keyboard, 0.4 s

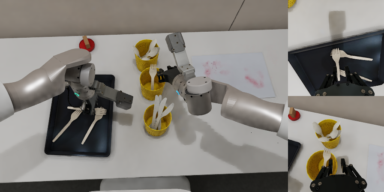R 71 708 381, -25 71 66, 94 1 34, 22. L -174 775 271, -2 100 -2, -17 -2 -99, 21. Camera 852, 0 93 38, 100 0 0

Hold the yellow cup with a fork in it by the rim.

L> a12 f10 w6 i1 q1 j4
